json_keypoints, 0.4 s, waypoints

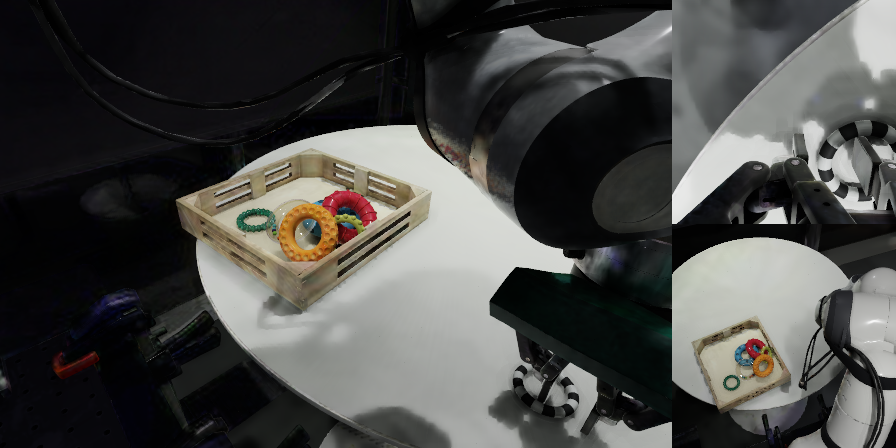R 483 -300 12, 2 0 -100, -3 100 0, 36. Camera 166 -326 359, 56 64 -53, 75 -66 1
{"arm": {"points": [480.8, -299.5, 132.0, 483.5, -328.1, 12.1, 482.0, -272.0, 11.9]}}

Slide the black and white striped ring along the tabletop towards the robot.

{"arm": {"points": [469.0, -292.9, 134.0, 471.0, -322.1, 14.3, 469.1, -266.2, 13.7]}}
